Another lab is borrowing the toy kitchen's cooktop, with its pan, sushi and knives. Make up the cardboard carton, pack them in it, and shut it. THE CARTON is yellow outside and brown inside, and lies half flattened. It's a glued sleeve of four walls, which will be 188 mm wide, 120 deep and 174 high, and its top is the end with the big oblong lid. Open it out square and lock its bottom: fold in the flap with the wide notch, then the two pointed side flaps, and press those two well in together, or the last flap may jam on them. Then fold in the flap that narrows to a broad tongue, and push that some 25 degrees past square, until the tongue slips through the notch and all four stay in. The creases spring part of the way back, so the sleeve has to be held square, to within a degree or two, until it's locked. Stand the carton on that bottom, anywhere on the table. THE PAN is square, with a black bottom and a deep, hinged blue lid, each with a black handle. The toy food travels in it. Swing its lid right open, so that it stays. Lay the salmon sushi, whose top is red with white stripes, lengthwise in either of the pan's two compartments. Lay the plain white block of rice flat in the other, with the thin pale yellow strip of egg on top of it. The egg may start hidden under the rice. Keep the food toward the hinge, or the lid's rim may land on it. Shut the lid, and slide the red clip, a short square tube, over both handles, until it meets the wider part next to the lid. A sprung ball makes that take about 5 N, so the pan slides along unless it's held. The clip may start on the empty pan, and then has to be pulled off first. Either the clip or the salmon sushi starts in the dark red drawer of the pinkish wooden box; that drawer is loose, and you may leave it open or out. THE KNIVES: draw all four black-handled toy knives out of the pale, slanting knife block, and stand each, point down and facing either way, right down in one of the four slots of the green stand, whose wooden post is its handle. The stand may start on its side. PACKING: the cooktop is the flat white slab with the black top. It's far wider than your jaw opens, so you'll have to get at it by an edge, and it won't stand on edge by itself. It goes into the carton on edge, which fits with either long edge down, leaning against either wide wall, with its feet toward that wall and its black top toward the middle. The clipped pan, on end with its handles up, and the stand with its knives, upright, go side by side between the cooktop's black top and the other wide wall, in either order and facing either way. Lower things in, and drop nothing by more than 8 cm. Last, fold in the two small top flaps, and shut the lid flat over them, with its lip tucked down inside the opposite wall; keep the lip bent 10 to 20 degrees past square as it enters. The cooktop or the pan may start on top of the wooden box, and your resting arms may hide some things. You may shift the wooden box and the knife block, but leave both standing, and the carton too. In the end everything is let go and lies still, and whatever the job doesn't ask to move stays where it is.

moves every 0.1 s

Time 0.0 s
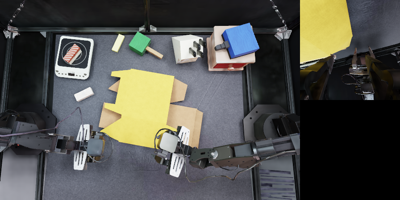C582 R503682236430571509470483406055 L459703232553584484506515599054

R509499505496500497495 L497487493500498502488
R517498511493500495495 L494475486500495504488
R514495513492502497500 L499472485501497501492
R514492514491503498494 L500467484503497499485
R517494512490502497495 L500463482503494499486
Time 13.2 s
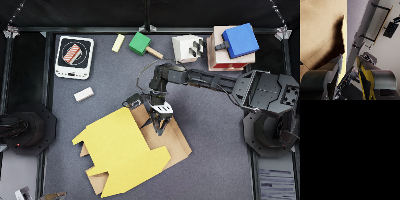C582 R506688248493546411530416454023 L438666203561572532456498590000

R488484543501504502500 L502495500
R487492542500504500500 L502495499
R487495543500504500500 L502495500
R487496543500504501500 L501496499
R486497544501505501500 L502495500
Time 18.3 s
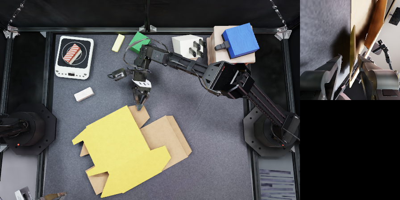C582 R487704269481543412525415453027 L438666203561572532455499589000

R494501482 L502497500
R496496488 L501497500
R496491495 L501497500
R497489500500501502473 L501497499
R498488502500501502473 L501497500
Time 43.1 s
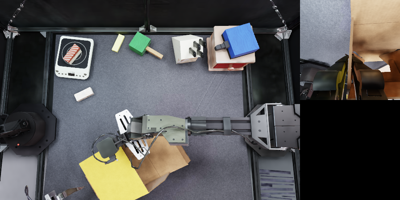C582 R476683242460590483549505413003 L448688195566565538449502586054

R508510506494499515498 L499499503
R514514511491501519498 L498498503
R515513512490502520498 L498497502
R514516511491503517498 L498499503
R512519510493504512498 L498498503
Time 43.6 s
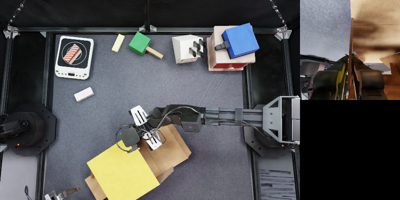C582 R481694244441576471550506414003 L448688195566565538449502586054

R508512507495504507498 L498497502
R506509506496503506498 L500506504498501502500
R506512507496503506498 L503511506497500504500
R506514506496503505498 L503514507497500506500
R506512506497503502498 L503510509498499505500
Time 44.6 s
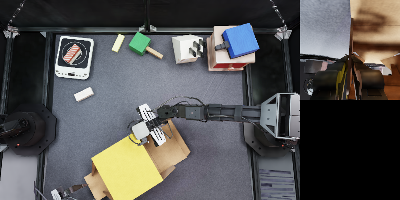C582 R483699246433567468547506412003 L450695196560573532450503586054

R504505504 L501510507499500504500
R504504503 L501509507
R504504503 L500506507
R504505504 L499504507
R503504504 L499503507
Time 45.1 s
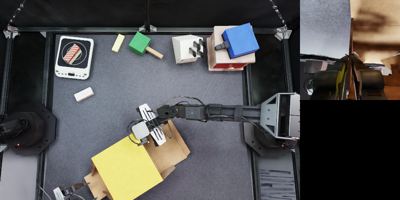C582 R483699246433567469547506412003 L451697197559575531450503586054

R503503504 L500502506
R503504504 L499503507
R503503504 L499502506
R504504504 L499503506
R503503504 L500502506
R504504503 L500502506
R503503504 L499503507
R503504503 L499502506
R503505504 L499502506
R503504503 L499502505
R504504503 L499502506
R503503504 L500502505
R503504503 L500503505
R503503503 L499502505
R503503502 L499502506
R503503504 L499502505
R503504503 L499502505
R503503504 L499502506
R503503503 L499502506
R503503504 L499502506
R503503504 L499502505
R503504504 L499502505
R503503504 L489505516505499497460
R503503504 L477507525508499494460
R503504504 L479505520507500495460
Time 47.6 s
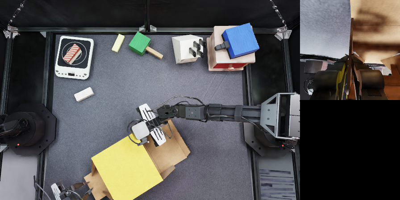C582 R483699246433567469547506412003 L447698201561571536448501586013

R503504502 L479504523507501495479
R503503504 L479506529507500494500
R504504503 L487510536506499495500
R504504503 L497514536504500497500
R503503504 L512514528
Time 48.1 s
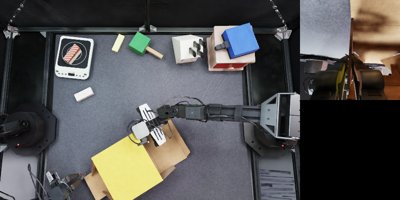C582 R483699246433567469547506412003 L442702211566564540449499586000

R502503504 L521512519
R503504504 L530509511
R503503504 L532507507
R504504504 L523504503
R504504504 L521502505
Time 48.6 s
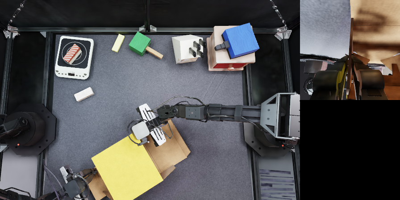C582 R483699246433567468547506412003 L453705214565564541448498586000

R503504503 L520502509
R503504504 L522501510
R503503503 L515501509
R502502504 L512501509
R502503504 L510501509
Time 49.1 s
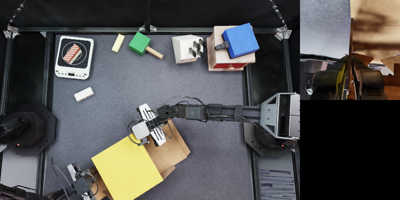C582 R483699246433567468547506412003 L459705216566564540449499586000

R503503504 L510501511
R503503504 L510501511
R502503503 L509501512
R502504503 L510500511
R503504503 L508501512
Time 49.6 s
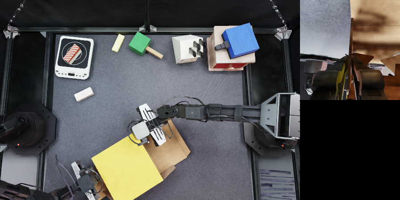C582 R483699246433567468547506412003 L462706218566564540449499586000

R503503504 L506500510
R502502504 L504501510
R503503504 L503500508
R503504503 L502501509
R503503504 L502501508
R502503503 L502501509
R503503504 L502500509
R503503504 L502500509
R503503504 L502501509
R503504503 L502501509
R503503504 L502501509
R503503503 L502501509
R503504504 L502501509
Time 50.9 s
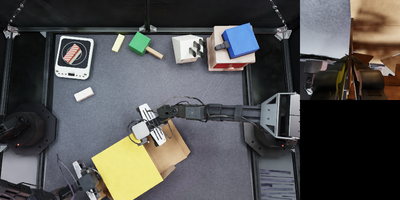C582 R483699246433567468547506412003 L463706218566564539450499586000

R503503504 L501501508
R503504504 L501500507
R503504502 L500500504
R503503504 L500500504
R503504504 L500500504
R503504503 L500500505
R503504504 L500501504
R502502504 L500501504
R503504502 L500501504
R503504504 L500500504
R502503503 L499501504
R503504504 L499500504
R503504503 L500500504
R503504504 L500500504
R503504502 L489495495
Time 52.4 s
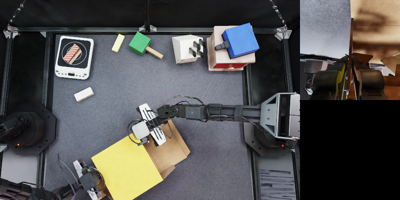C582 R483699246433567469547506412003 L464706219565564541448498586000

R502502503 L479489485
R502503502 L481489485
R503503502 L479486477498501499500
R503503502 L475483474
R503504502 L481485478
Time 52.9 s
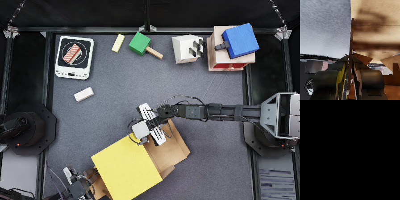C582 R483699246433567469547506412003 L456702214565563543447497585000

R502502501 L485488470497502500500
R503503501 L489489464
R503503501 L490492469
R503504502 L492495465
R502503502 L496496462
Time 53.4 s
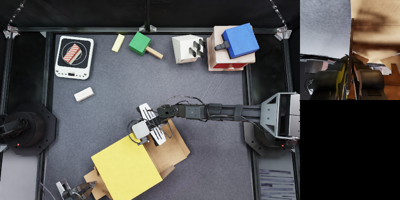C582 R483699246433567469547506412003 L453698202565564542447499585000

R502502502 L497497465
R503503503 L500500464
R503504502 L504502462
R503504502 L514508467
R502502502 L521512476
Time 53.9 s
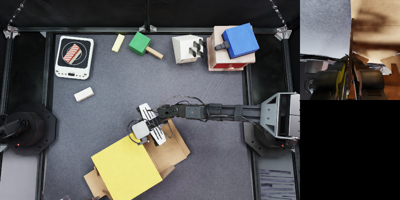C582 R483699246433567469547506412003 L456700189565564541447498585000

R503503502 L521512493
R503503502 L520511509
R502502504 L517506521
R503503502 L513505528
R503503502 L516502528
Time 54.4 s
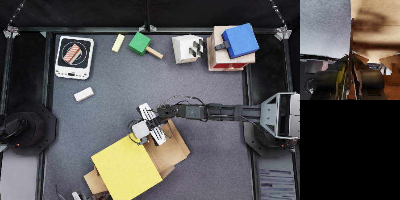C582 R483699246433567469547506412003 L465705194565564541449497586000

R503504501 L521497525
R502502502 L526496522
R503503502 L528495518
R503504502 L519495512
R502503502 L510494505
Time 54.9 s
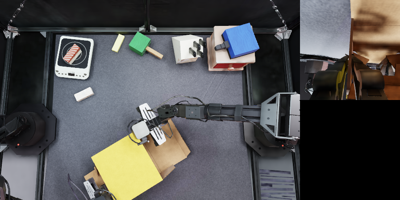C582 R483699246433567469547506412003 L474706203564565541448498585000

R502503502 L504494499
R503504503 L502494498
R502504503 L502495498
R503504501 L502494497
R502503502 L502494497
R503503503 L501495498
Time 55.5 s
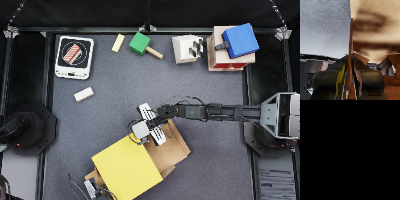C582 R483699246433567469547506412003 L475705203565565541448498585000

R502503503 L488493494
R502504501 L476491492
R503504502 L465491487
R503504503 L459495487
R503504502 L458496489
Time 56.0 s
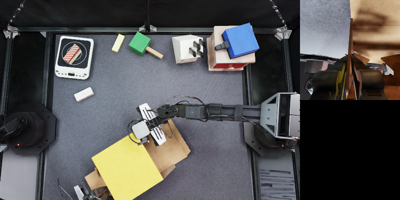C582 R483699246433567469547506412003 L466701199566564540448500586000

R503503502 L461496492
R502503501 L471498496
R502502502 L474501499499500504540
R502504502 L476501501498499505540
R502503502 L477501501498500506540
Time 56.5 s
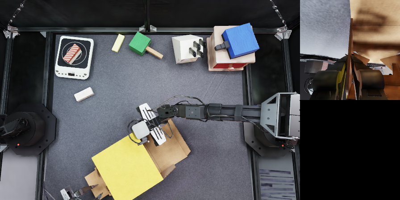C582 R483699246433567469547506412003 L456698197564567539447501585037

R503503500 L482503501499501505524
R502504502 L483504502500500505511
R502503502 L484504501500501505500
R502502501 L484504502500501505500
R502503501 L484503501499501504500
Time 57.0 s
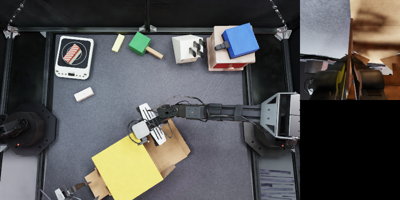C582 R483699246433567469547506412003 L452697197560571537447501585054

R502502501 L484504501499501504500
R504504502 L484504501499501505500
R502502501 L488504500500501504500
R503503502 L491505501
R503504502 L492506501
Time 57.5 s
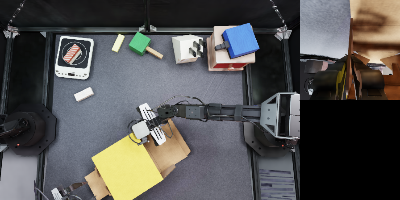C582 R483699246433567469547506412003 L450697198558574535447501585054

R502503502 L492506500
R502503501 L493506501
R502503501 L493506500
R503503501 L493506500
R502503502 L493505500
R503504502 L493506500
R503504501 L492506500
R503504502 L493506501
R503503502 L493506500
R503504502 L493506501
R502503502 L493505500
R502503501 L493505501
R503503502 L493506500
R503504502 L493506500
R503503501 L493506500
R503503501 L493505500
R503504502 L493506501
R503504502 L493505500
R503504501 L495504500
R502503501 L496504501
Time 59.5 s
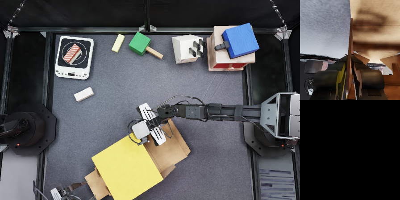C582 R483699246433567469547506412003 L449697197557574535447500585054

R503504502 L496505501
R503504502 L496504501
R502503502 L495505501
R503504502 L495505501
R502503502 L496504501
R503504502 L495505500
R503503502502500500498 L500509503
R503503500503500501498 L504515505
R503503501 L507520507502500500500
R503503502 L510523510
R503503502 L511523512503500501500
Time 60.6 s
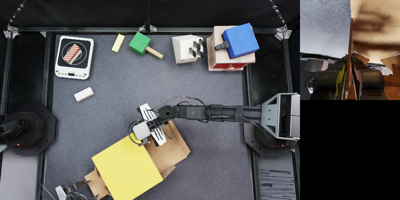C582 R483699246432567470546508412003 L452701198559574534449501586054

R503503501 L513520511
R503504501 L515517513
R503503501 L516515514503499500500
R502502502 L518512516503499500500
R503503501 L518510516503499499500
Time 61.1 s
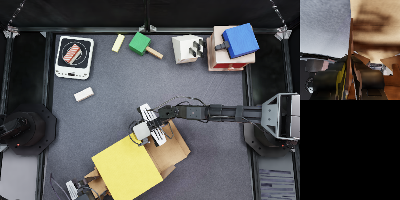C582 R483699246432567470546508412003 L459704201560572534450501587054

R503503501 L521510519503498499500
R503504501 L523510522503497500500
R503503500 L510510517502496501500
R503503498 L496509510502496502500
R503503498 L486509504502496504500
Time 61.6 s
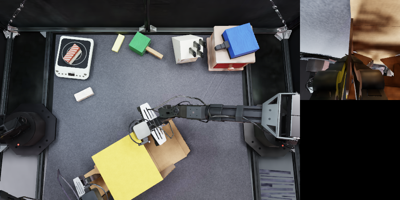C582 R483699247431567471546509412003 L464704203562571534450501587054

R502503498 L482508500501497504500
R503503498 L480505495500498503500
R503504498 L479505494501499503500
R502503497 L475499492501499501500
R503504498 L471493489501500499500
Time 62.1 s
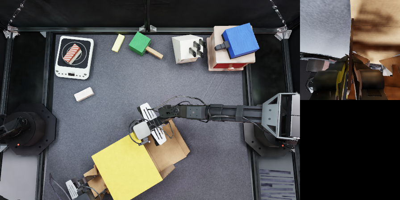C582 R483699247431567471546509412003 L457704201559572536448499586054

R503503498 L466489487503500496460
R502503497 L462488487505500493460
R503503498 L471492491504500495460
R503503498 L469500493505500493479
R503504498 L466507496506499490500
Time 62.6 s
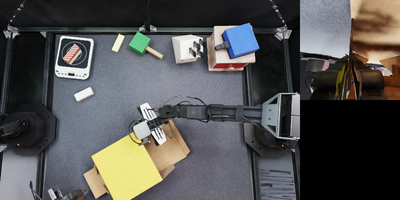C582 R483699247431567471546509412003 L444700197565564540448501585000

R503503497 L469509497507500492500
R503503497 L478520507508501493500
R502503499 L486530517508500492500
R503504498 L499526522507500494500
R503504498 L509518524506501497500
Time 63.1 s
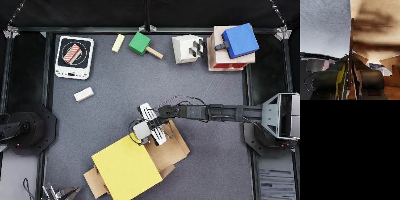C582 R483699247431567471546509412003 L438706199573554543449501586000

R502503497 L517505522504500499500
R503504497 L519498523504499500500
R502503498 L517490519
R503504497 L517486517
R503503498 L517487517
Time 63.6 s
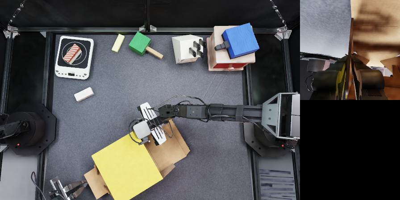C582 R483699248431567471545509411003 L445703203574553542451499587000

R503503497 L521487521
R503503496 L524490525502496499500
R502504494 L527491527502496499500
R502505492 L528493529503496499500
R502505491 L527493527502497500500
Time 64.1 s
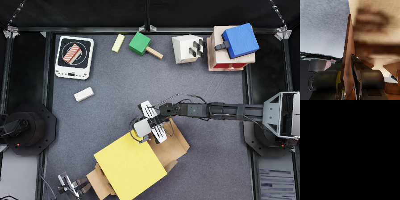C582 R484699249431567472545509411003 L455699209574552543450500587000

R502505491 L523498524502498501500
R502505491 L521500521
R502504491 L522502522
R501504491 L523503523
R502505492 L523505523502497500500
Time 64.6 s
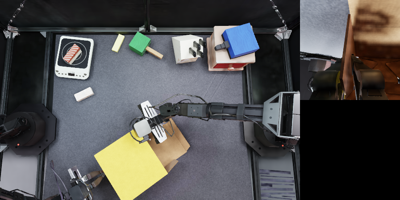C582 R484699249431567472545510411003 L463698213574553541451501587000

R502505492 L523504524503497500500
R502505491 L518504527503495500500
R501504492 L514505527503494500500
R501506490 L510505527503493500500
R500504490 L509504527503492500500
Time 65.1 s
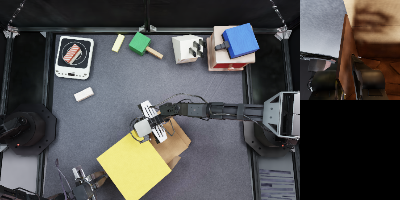C582 R484699250431567472546510412004 L466698212576553538455502589000

R501505491 L508505526503493501500
R501505490 L508504526503493500500
R501505491 L500504522503492500500
R501504491 L492504517503492500500
R501505490 L485503513504492500500
R501505489 L480503506503494501500
R501504490 L476504500503496501500
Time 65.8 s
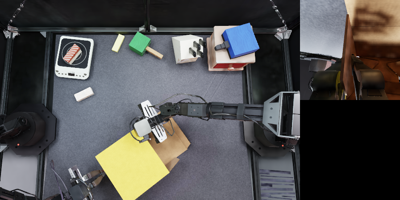C582 R484699250431567473545510411003 L462697214574552543449500586000

R501505489 L474504494502498501500
R501505490 L471499490501499503500
R501503490 L471494488499499504500
R502505490 L475492488498499504500
R501504489 L479492488498499504500
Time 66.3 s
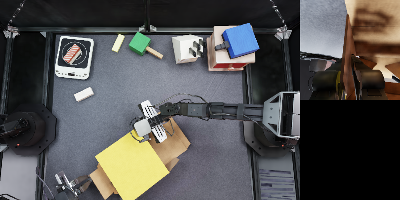C582 R484699250431567473545510411003 L452695210571555544448499586000

R501505489 L483493490498500503500
R501504488 L486494491499500503500
R501504489 L488495492499500503500
R501505490 L490496493
R501503488 L491496493499500502500
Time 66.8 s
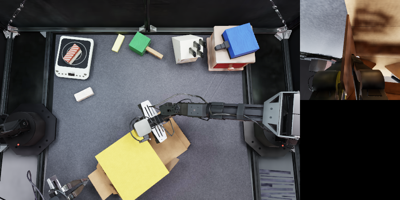C582 R484699250431567473545510411003 L447692207569558543448498585000

R501503490 L491498493
R502505488499498498498 L491498494
R501504489 L493498495500500501500
R502506489499498498498 L494499495
R501505489 L496500496
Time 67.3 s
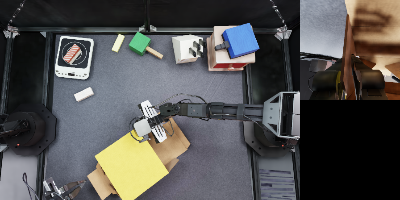C582 R484699250431567473544510411003 L445691206568560543448498585000

R502505490 L497501497
R502505489 L498501497
R502505489499498499498 L497501497
R501504489 L498501498
R501504489 L498501497
R502504489499498498498 L498501497
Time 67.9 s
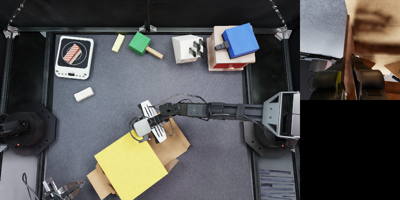C582 R484699250431567473544510411003 L445691206568560543448498585000

R502504489499498499498 L498501498
R502504488499497499498 L498502498
R502504490499497499498 L498501497
R502504491 L498501497
R502504488499497499498 L498501497
R503505490 L498501497
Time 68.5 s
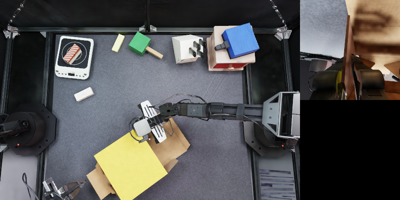C582 R484699250431567473544510411003 L445691206568560543448498585000

R503505490 L498502498
R502504490 L498502498
R503505490 L498501498
R502504490 L498501498
R503505489499498498498 L498502498
R502505490 L498502498
R502504490 L498501497
R502503490 L498501498
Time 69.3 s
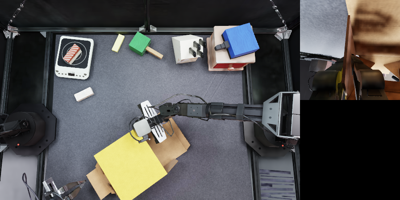C582 R484699250431567473544510411003 L445691206568560542448499585000

R502503489 L498501498
R502504490 L498502497
R503504490 L498501497
R500505491501498496498 L491508496501499499500
R498506494503498493498 L485514495502498496500
R499507495503498494498 L487513494502499497500
R498507496504497494498 L489516496503500498500
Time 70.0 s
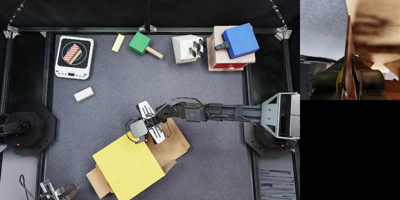C582 R483699249435571474545509411003 L442693204570557543447500585000

R498508498504497493498 L492518500503499497500
R497507499504497493498 L493520500504499497500
R498506499503498496498 L495517502504500498500
R500507498502498498498 L498515505504500499500
R501507497 L499514504503500499500
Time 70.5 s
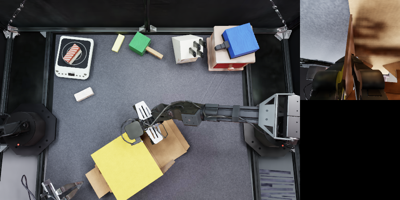C582 R482700250439575476546509412003 L441698203571554545446502584000

R500505497 L499515504503500499500
R500506496 L499515505503500499500
R500506497 L500514505504500499500
R500506497 L499511507504500500500
R499505497 L498508506503500501500
